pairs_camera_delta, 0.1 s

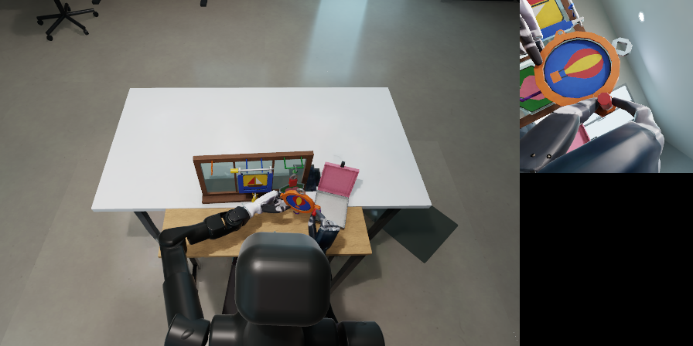R 193 134 1074, -24 -94 25, 44 -33 -83, 12, tips 1 93 166, 1 130 179, -12 97 120, -32 101 120, -51 103 118. L 116 121 1150, 93 31 -21, 37 -72 58, 12, tips -13 114 154, -13 154 160, 5 116 106, 20 117 104, 41 119 104. Camera 1200, 1 -56 -83

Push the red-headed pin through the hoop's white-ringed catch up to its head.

R: position x=+0 y=+1 z=-1 rotation rx=+0.0 ry=+0.2 rz=+0.2 grip=-12 thumb thumb_x=+0 thumb_y=+0 thumb_z=+0 | L: position x=+0 y=+0 z=+0 grip=-12 thumb thumb_x=+0 thumb_y=+0 thumb_z=+0 index index_x=+0 index_y=+0 index_z=+0 middle middle_x=+0 middle_y=+0 middle_z=+0
